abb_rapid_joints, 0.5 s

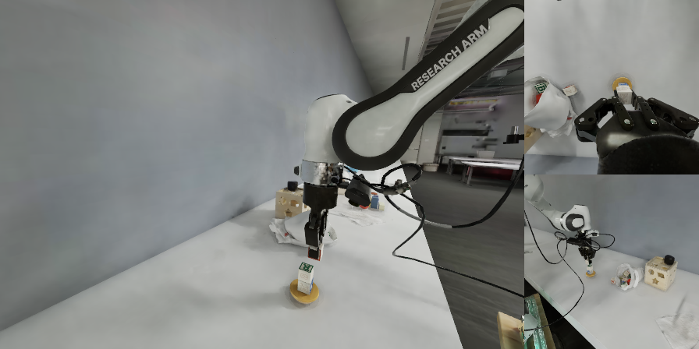R joints -6 -6 24 -142 3 137 -2, 441 148 128, 0 0 -100, -34 94 0, 30. Camera 222 522 391, 73 -65 -19, -66 -75 2
MoveAbsJ [-5.6,-6.3,24.4,-141.8,2.5,137.0,-2.3], vmax, fine, tool0;
g_MoveTo 30.4;

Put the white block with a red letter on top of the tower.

MoveAbsJ [-5.2,-1.9,25.4,-139.8,0.4,139.2,0.8], vmax, fine, tool0;
g_MoveTo 0.0;
